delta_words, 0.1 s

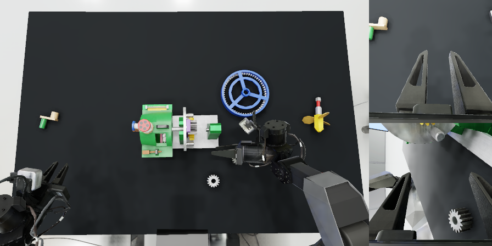R 100 761 18, -94 33 6, 34 90 27, 62. L -337 663 -28, 12 61 78, 99 0 -15, 21. Camera 853, 0 99 14, 100 0 0

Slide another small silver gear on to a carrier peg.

R right 8 down 9 near 11 tipaway 8 ccw 2 tipright 1 open 1 L right 0 tipaway 0
